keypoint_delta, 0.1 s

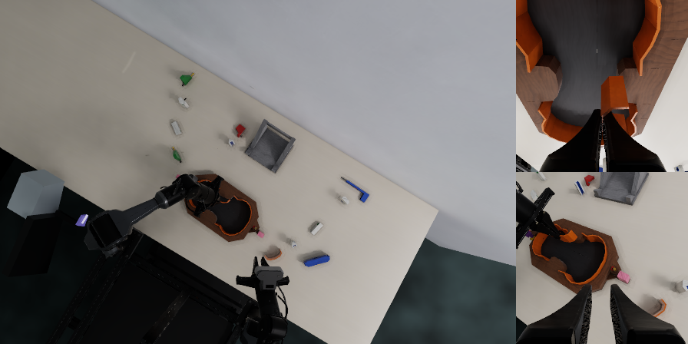R -1 1072 -200, -16 75 65, 96 27 -8, 17. L -161 1227 -2, 30 94 -19, 54 0 84, 2. Camera 1314, -1 100 8, 100 1 0

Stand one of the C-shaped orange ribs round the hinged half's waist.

R500500500496499500504501500 L500503500497500495502500503
